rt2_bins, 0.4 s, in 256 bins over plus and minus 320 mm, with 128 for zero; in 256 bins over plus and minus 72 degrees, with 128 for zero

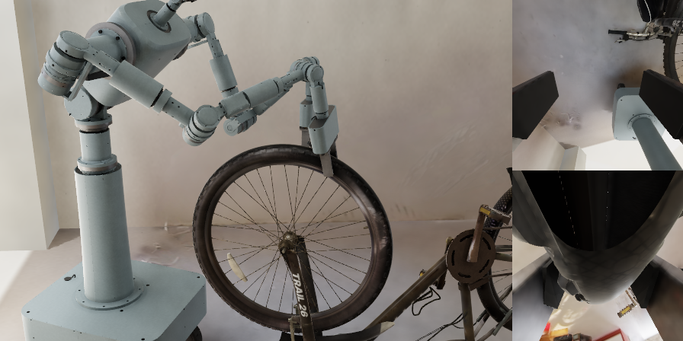R 626 13 952, 14 21 -97, 3 98 21, 48. L 450 405 887, -1 0 -100, 1 -100 0, 88. Camera 1006 -1674 1570, -32 88 -34, 94 35 0

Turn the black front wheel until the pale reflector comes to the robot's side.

0 130 128 128 128 129 128 122 128 128 128 128 128 128 4
